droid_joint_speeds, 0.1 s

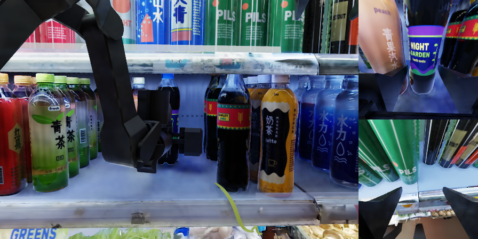R joints 1 72 83 -49 0 0, 355 -223 321, 79 2 -62, 2 -100 -1, 86. L joints -24 130 56 67 -22 -2, 520 68 68, 99 -4 -11, -4 -100 -1, 65. Camera -113 -9 196, 99 7 -13, 7 -100 1

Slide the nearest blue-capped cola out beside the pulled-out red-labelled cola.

[0.00, 0.00, 0.00, 0.00, 0.00, 0.00, 0.00, -0.01, 0.00, -0.03, 0.02, -0.05, 0.00, 0.49]
